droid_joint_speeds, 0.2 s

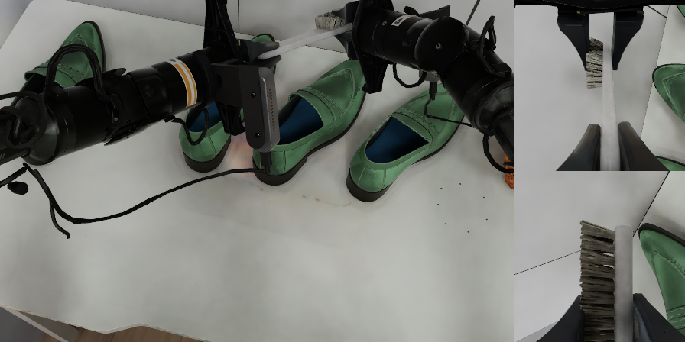R joints 26 128 -109 34 24 58, 561 -1 220, 64 54 -56, -53 -22 -82, 23. L joints -19 95 -56 43 -19 27, 444 84 264, 77 -54 -35, -53 -23 -82, 9. Camera 11 -3 763, 47 11 -88, 23 -97 0

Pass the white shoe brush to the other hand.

[0.00, 0.00, 0.00, 0.00, 0.00, 0.00, 1.00, 0.01, 0.00, 0.00, 0.04, 0.00, -0.04, 1.00]
